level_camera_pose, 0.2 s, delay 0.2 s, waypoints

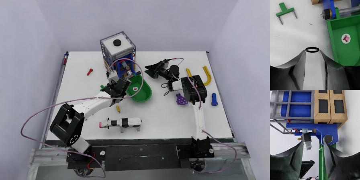R 102 883 704, -83 0 56, 0 100 1, 41. L -86 867 512, -16 66 74, 93 -15 33, 28. Camera 981, 2 86 52, 100 -2 0
R526721426417500556500600501041 L478717378484566574593485533028

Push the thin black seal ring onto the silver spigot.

L484713385474543586594490533000
